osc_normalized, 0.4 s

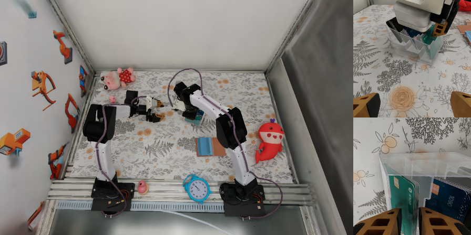R 391 -79 58, 14 -13 -98, 93 -33 17, 16. L 411 89 64, 9 -96 -27, -99 -10 1, 66. Camera -118 -12 946, 48 2 -87, 2 -100 -1

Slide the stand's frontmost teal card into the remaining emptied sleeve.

[-0.016, 0.004, 0.002, -0.015, 0.008, 0.001, 0.68, 0.000, 0.000, 0.000, 0.000, 0.000, 0.000, -0.42]
